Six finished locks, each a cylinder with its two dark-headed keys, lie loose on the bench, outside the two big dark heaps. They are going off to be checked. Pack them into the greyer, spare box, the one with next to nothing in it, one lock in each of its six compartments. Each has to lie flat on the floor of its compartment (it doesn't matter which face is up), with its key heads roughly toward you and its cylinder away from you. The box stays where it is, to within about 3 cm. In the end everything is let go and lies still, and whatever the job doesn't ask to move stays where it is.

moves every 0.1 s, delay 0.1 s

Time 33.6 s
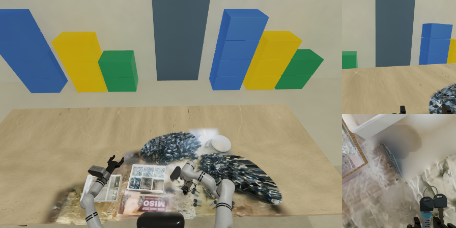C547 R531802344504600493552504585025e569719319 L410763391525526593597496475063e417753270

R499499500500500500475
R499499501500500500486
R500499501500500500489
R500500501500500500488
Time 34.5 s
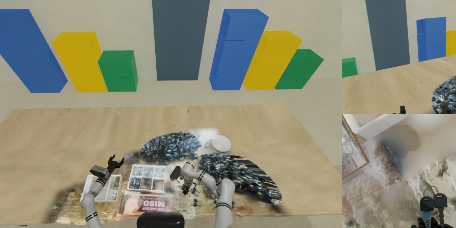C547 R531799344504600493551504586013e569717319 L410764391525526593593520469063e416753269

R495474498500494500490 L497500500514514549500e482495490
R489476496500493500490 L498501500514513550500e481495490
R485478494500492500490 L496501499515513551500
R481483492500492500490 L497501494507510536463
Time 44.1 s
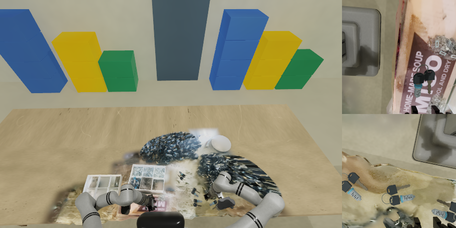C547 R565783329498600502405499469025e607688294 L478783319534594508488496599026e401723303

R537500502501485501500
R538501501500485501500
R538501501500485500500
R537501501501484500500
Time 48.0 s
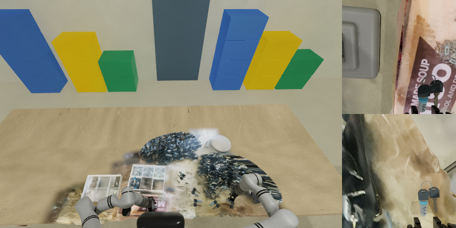C547 R600789332494600504448500415025e613691279 L477793319534594508487496599026e400728299

L500507500
L500506500
L500505500
L501504500
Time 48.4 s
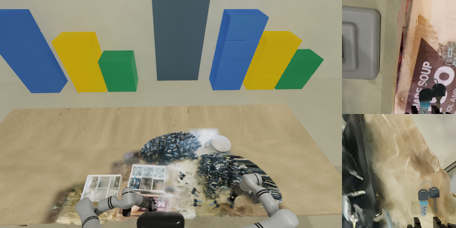C547 R600789332494600504448500415025e613691279 L477795319534594508487496599026e400729298

L500504500
L500503500
L500504500
L501504500
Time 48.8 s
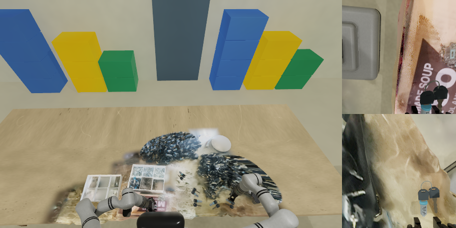C547 R600789332494600504448500415025e613691279 L478797319534594508487496599026e400730297

L500500500
L500500500
L500499500
hold
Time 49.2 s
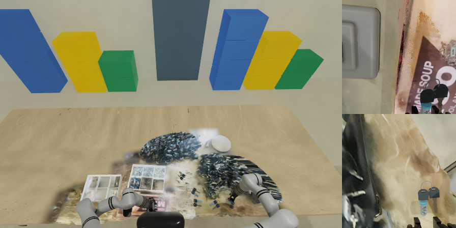C547 R600789332494600504448500415025e613691279 L478797319534594508487496599025e401730297

hold
hold
R499509498 L500500500500500499475
R498517496500499500500 L500500500500500499475
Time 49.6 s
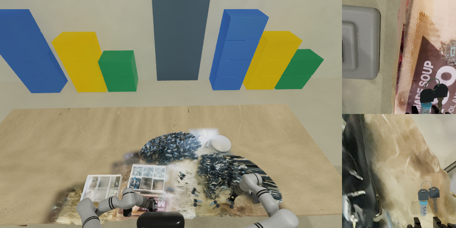C547 R600790332494600504448501415025e613691279 L478796319534594508487496599015e401730297

R497513496 L499500500500500500486
R498511498 L499500500500500500488
R499512499 L499500501501500500488
R499512498 L499500501501500500488
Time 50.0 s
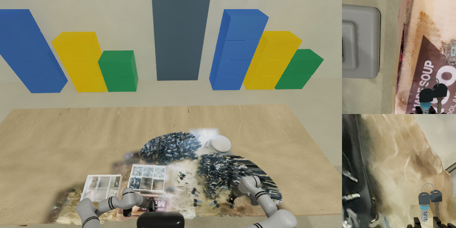C547 R599795331494600504449500414025e613694279 L478796319534594508487496599013e400730297

R499510500
R500508500
R499508500
R500505500
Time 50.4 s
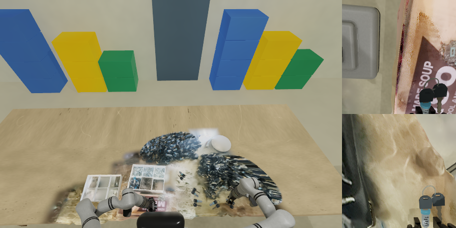C547 R599799331494600504449500414025e613696279 L478796319534593508487496599013e400730297

R499505500
R500506500
R500506500
R500503500500500500475
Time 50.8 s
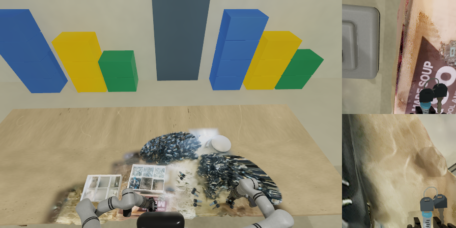C547 R599801331494600504449500414025e613698279 L478796319534593509487496599013e400730297

R499501500500500500475
R499500500500500500486
R499500500500500500488
R499500500500500500488
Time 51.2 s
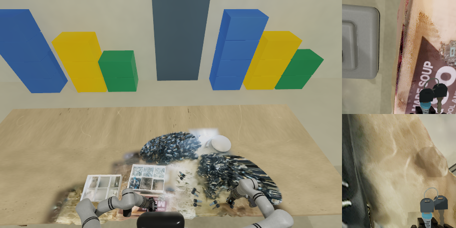C547 R599802331494600504449500414013e613698279 L478796319534593509487496599013e400730297

R499500500500499500488
R499488500500503500490 L499488500499498500490
R498476500500506500490 L499476500499496501490
R495468501500511500490 L491472505499493502490
R490467500499515500490 L483474508499491502490
R482471499499516499490 L474480512499490503490
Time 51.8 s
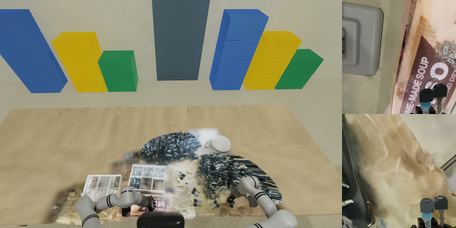C547 R597792330494600503435499424013e613692279 L474786321532594510477498597013e399725300

R475475502500516499490 L471486513499490503490
R470482501500515499490 L468491514498489502490
R468487502500515499490 L466495513498488502490
R466492501500514499490 L465498514498488502490
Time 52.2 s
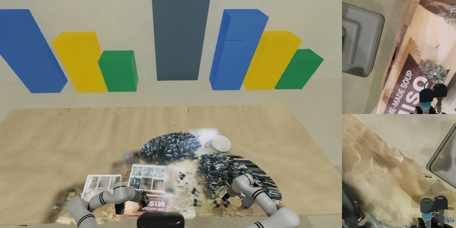C547 R585785329496600503417498444013e612687281 L462782326528595513462499593013e393721298

R466495501500514500490 L467500513499488502490
R465497500500515500490e495510519 L467500514499488502490
R465498501500515499490e493512522 L467500514499488502490
R463498501500514500490 L466500514499488502490
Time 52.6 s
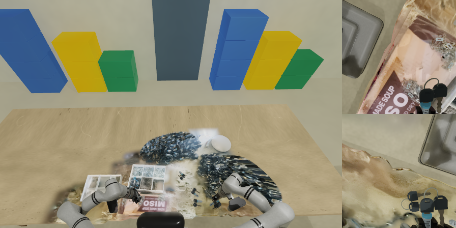C547 R573784327497600503407499464013e610688287 L450782331524596515449499586013e388718293

R463498501500514500490 L467500513499489501490
R463498500500514499490 L468500514499488501490
R463498501500514499490 L468500514499488501490
R463498501501514500490 L468500514500488501490
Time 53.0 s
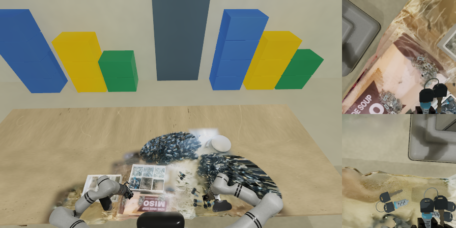C547 R557784326499600502400499492013e604693298 L435782337519597518434499575013e383716288

R463499500501514500490 L467500513500488501490
R463499499500514499490 L467500513500488501490
R463498500500514499490 L467500514500488501490
R463498500501514500490 L467500514500489501490
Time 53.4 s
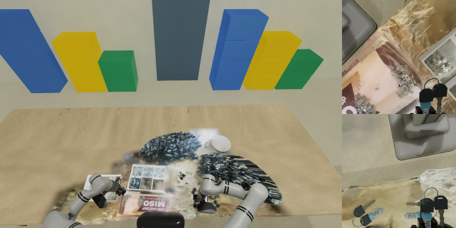C547 R545784325500600502401500513013e595696308 L424782341515597520424498565013e381714284

R463499500501514500490 L467499514501489501490
R463499499500514499490 L468499514501488501490
R462498499500515499490 L468500514501488501490
R463498499501515499490e461511519 L468500515501488500490
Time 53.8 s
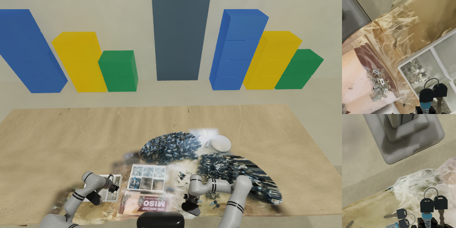C547 R531784324501600501407501537013e582700318 L410782346510597523414496551013e379713282

R463499499501515499490e461510516 L467500514501488500490
R462499498501515500490 L467499514501488500490
R463498498501514500490 L468499514501489500490
R464498498501515499490 L468499515502489500490
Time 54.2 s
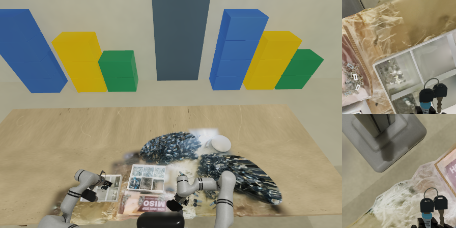C547 R515784322503600502421501562013e564703324 L395782352505597525406496534013e378712281

R464499499501515499490 L469499515502489500490
R463499498501515499490 L469499515502489500490
R464499498501515499490 L469498516502488500490
R463499497501515499490 L469498516502488500490
